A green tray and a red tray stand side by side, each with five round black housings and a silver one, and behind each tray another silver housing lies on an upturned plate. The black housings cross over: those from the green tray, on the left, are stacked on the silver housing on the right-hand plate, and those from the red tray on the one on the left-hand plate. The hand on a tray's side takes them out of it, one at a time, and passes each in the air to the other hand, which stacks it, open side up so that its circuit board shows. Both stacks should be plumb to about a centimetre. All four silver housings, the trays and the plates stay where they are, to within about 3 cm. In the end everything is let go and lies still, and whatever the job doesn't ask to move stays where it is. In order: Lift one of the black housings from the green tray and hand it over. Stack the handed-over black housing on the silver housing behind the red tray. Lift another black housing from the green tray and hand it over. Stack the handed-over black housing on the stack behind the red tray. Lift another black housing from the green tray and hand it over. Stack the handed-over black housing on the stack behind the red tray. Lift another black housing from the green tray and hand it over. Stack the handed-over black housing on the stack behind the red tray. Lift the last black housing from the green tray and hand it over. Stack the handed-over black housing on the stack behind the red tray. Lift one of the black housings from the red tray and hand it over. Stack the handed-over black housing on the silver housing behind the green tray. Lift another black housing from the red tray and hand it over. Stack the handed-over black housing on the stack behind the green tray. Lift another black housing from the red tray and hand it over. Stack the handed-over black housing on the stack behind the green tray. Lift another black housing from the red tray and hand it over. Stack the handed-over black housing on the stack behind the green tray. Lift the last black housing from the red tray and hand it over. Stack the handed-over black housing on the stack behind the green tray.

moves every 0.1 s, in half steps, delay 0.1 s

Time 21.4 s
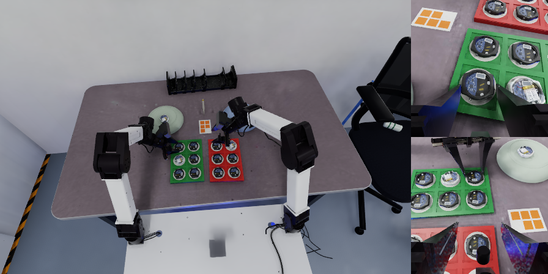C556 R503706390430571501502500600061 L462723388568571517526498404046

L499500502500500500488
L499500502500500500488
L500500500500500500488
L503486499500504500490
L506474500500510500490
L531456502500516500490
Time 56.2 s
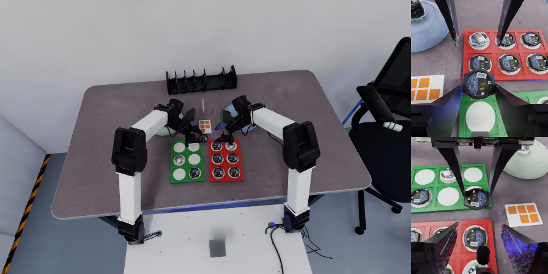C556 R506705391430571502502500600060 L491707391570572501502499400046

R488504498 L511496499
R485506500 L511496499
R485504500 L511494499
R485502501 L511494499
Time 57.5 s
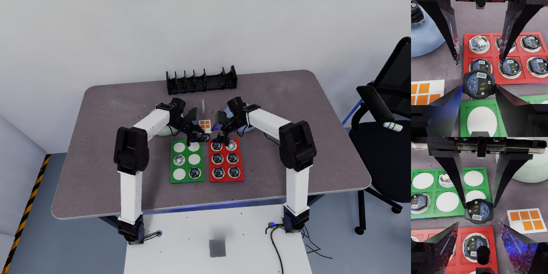C556 R502706391430571501503500600060 L494707392570571500501498400046

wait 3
R494504498
R488508498
R481512500500498500500
R478514503
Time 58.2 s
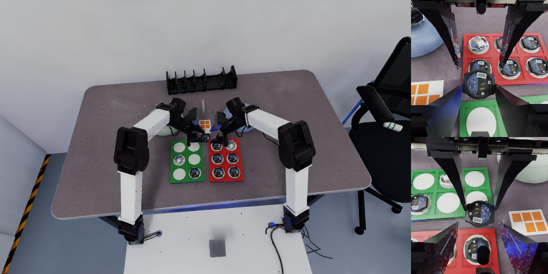C556 R500708390430571500502502600060 L494707392570571499501498400046

R482512505503500499500
R486506504
R492502504
R496502505503500499500
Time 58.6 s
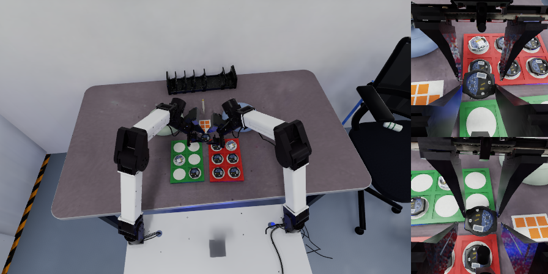C556 R497709390430571500501501600060 L494707392570571499501498400045

R499502504501500498473
R499502502501500498473
R500500500501500498484
R502500501501500498487
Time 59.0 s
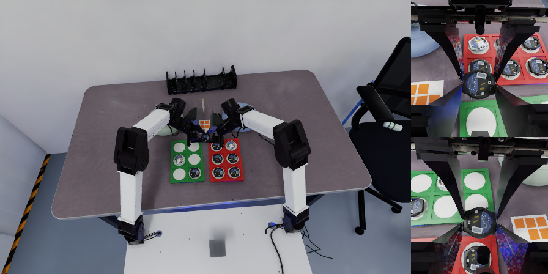C556 R497710391430572500501501600046 L494707392570571499501498400045

R502502501500500500487
R500502500500500500487
R499500502 L497500501500502500517
L496502501500502500517
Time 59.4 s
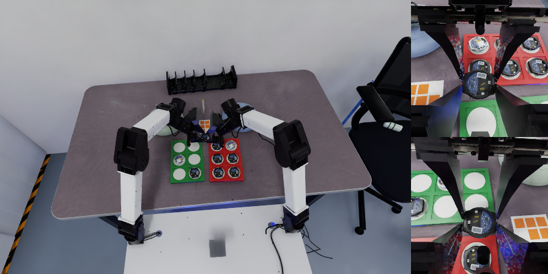C556 R497710391431572500501501600046 L494706392570571499501498400049

R514500502502506501490 L490502497500500500511
R526498504502512501490 L483502494500496500500
R549492516502522501490 L475500481500492500500
R565488525501528503490 L472498470502490501500
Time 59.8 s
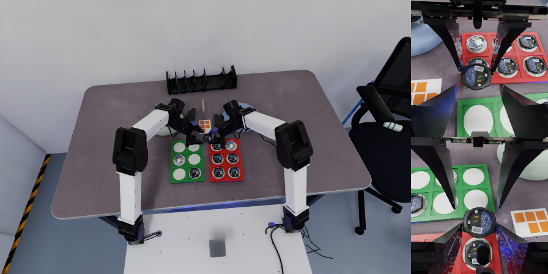C556 R501710391431572505508501600046 L491706389571571500502497400061

R548490522501520503490 L481500479502494501500
R545490523499518502490 L484502478502494501500
R555488524499518502490 L484508465502494501500
R570488531501520503490 L481506460501492503500
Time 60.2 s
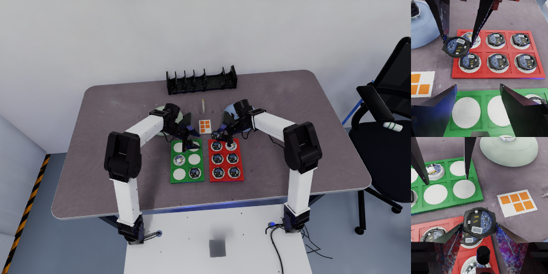C556 R512709396432572514521501598046 L488706382571570502506497400061

R569488533501520503490 L483506461501492503500
R567488532501520503490 L483508461501490503500
R565486532499520502490 L485510462504490501500
R565486533499520502490 L488510460504492501500
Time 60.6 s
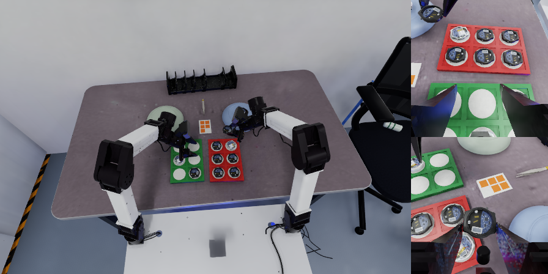C556 R525708403435572523534500594046 L485707373571570506511497401061

R567486534499520502490 L490510459503492503500
R564484535501520503490 L490512459501492503500
R564486535501520503490 L489514461501492503500
R565486540501520503490 L489514461502492501500
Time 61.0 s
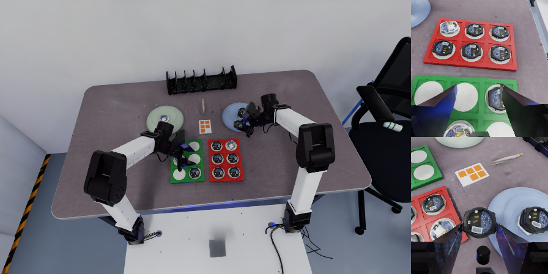C556 R538707409438572531546500589046 L483709364570571508515497401061

R563488539501520503490 L491514462504492501500
R537494522499512502490 L496508480504494501500
R529496520499510502490 L497512491503494503500
R530496524499510502490 L495516490503496503500
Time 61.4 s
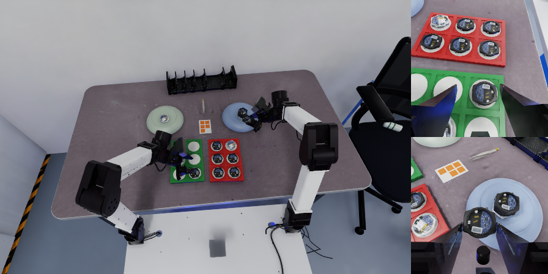C556 R546705415441571538554500584046 L482711358570570511518498402061

R534496526499512502490 L494518486
R527498519499510502490 L497514491504496501500
R520498515500508500490 L497510495
R515498511500506500490 L498506499
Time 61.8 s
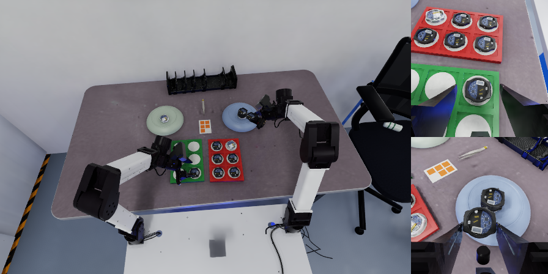C556 R552706419443571541559500581046 L482714354570570512519498402061

R511498512500506500490 L497508503
R510500516499506502490 L496512505
R509502518499506502490 L496514505
R509500518500506500490 L498514506
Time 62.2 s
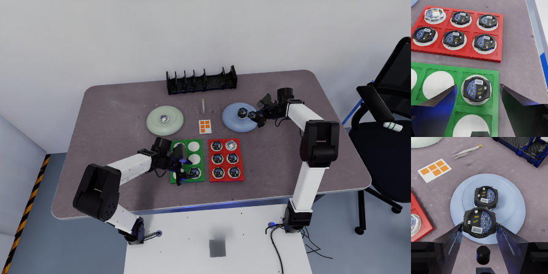C556 R553706421444572542561501579046 L482715354570570512519498402061

R507500517502506501490 L498514506
R507498511 L496510505
R504498506 L497506503
R503498503 L497504503
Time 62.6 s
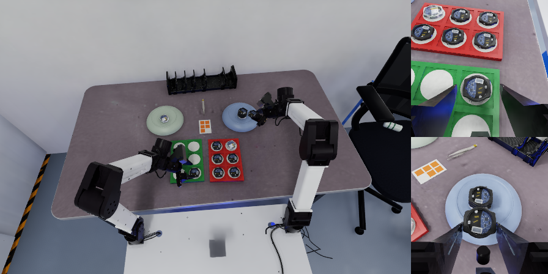C556 R554706423445571543562500578046 L482716354570570512519498402061

R503498503 L496504505
R503498503 L496504505
L496504505
L497502503
hold
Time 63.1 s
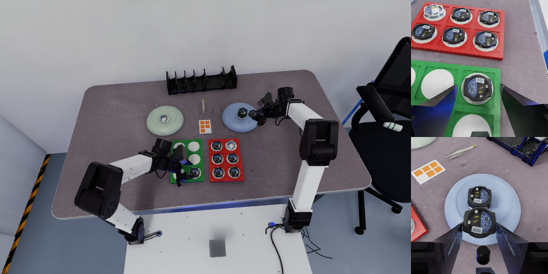C556 R554706423445571544563500578046 L482717354570571513520499402061

hold
hold
R486500512 L500504500
R472500522 L502510501
R452502533 L501518503
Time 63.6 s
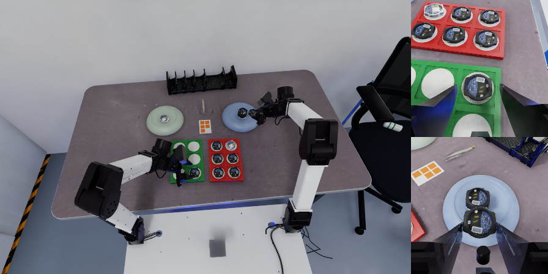C556 R552706425445571544563500578046 L482718354569571513520499402061

R441504540498500499490 L501526503
R460504527 L501518503
R477510514 L501510503
R486514510 L501508503
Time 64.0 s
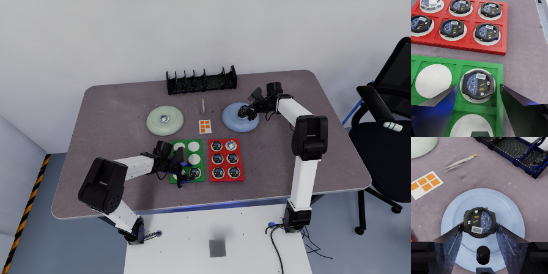C556 R544707431445571544563501578046 L482721355569571513520499402061

R487516508497500497490 L500510500
R488512505 L500506500
R496510501 L500504500
R498508499
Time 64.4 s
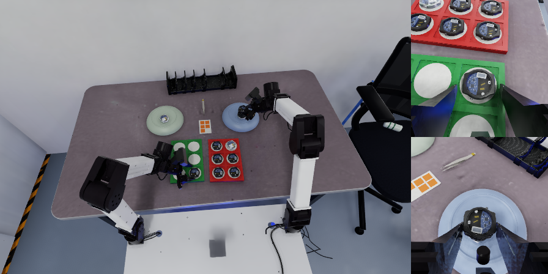C556 R543709432446572543563501578046 L482723355569571513520499402061

R498506499501500498516 L500502500498500499473
R497504497501500498516 L500500500498500499473
R497504497498500499511 L500500500500500500485
R497502497 L500500500500500500488
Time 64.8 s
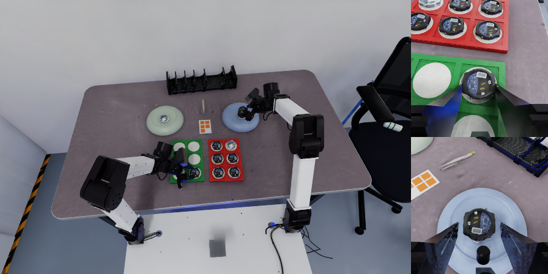C556 R543710432446572544563500578060 L482723355569571513520499402046

R497502497 L500500500500500500488
L500500500500500500488
hold
R505494491500492500500 L502492501500502500490
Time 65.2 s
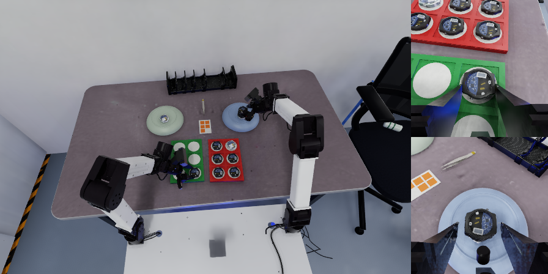C556 R542710432446572543563501578060 L482723355569571513520499402046

R509484484500486500500 L501482503500504500490
R502472463502474501500 L504470514500508500490
R491462444502468501500 L507464523498510499490
R469468433501466503500 L511466531498510499490
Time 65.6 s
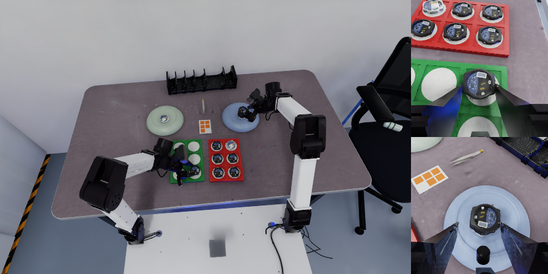C556 R543706427442573536553500585060 L483718358569571512517500401046

R458482430501470503500 L510474533498508499490
R454490435501474503500 L510478533498508499490
R452488440501474503500 L512480535498508499490
R449492442501474503500 L513482538496508499490
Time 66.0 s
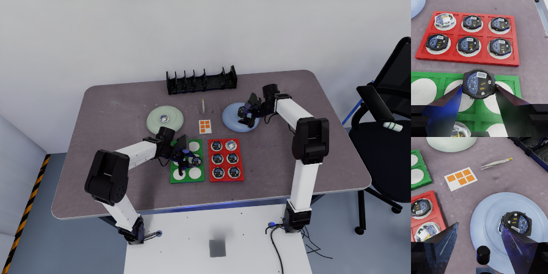C556 R535703415436572526538501592060 L485713366570571509513500401046

R449496444501476503500 L512486535496508499490
R446496445501476503500 L512486535498508499490
R446496447501476503500 L515486538498508499490
R445498449501476503500 L513488538498508499490
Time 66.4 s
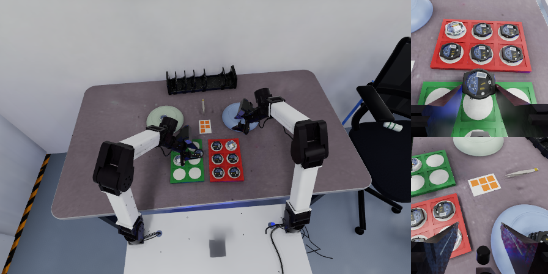C556 R525704405433572516524501597060 L487710375570571506509500400046

R445500449501476503500 L513490538496508499490
R443502450501476504500 L514492540496508499490
R444502452499478504500 L516492537497508497490
R448502464501482503500 L514494530497506497490
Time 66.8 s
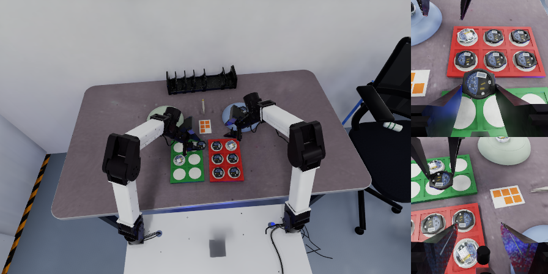C556 R514705396431572506510501599060 L490708384570571503505500400046

R458504474501488503500 L512496523496506499490
R466508483499490502500 L511498518498506499490
R473508487499494502500 L508498513
R476504488499494502500 L507500511
